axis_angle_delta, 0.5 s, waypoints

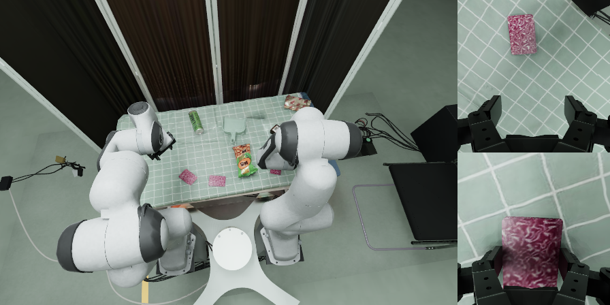R 338 -293 16, -1 0 -100, -28 -96 0, 55. L 356 266 233, -1 0 -100, -69 73 0, 64. Camera -164 -11 1188, 46 -2 -89, -8 -100 -2

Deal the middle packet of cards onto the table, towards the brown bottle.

right position: 0.0 -0.1 -0.1; rotation: 0.07 -0.93 -0.36 0.2; gripper: 7.4
left position: 0.0 0.0 0.0
